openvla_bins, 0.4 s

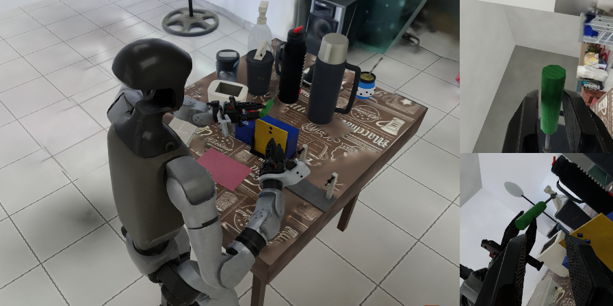R 114 -21 982, 13 -87 48, 58 46 67, 27. L 85 -109 1035, 95 -3 -30, 20 81 55, 16. Camera 864, 0 -70 -71

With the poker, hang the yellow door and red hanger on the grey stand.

128 128 128 128 128 128 88 130 142 122 149 147 121 0
